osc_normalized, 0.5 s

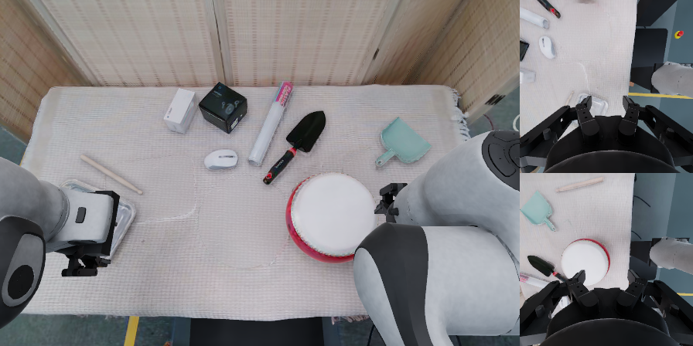R 332 -255 307, -1 0 -100, -100 1 1, 85. L 333 259 292, -2 -1 -100, -100 0 2, 62. Camera 231 -34 869, 38 1 -93, -1 -100 -1

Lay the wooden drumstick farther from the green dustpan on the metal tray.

[-0.053, -0.329, -0.001, -0.004, 0.001, -0.249, -1.00, 0.306, 0.204, -0.198, 0.000, -0.019, -0.158, -0.46]
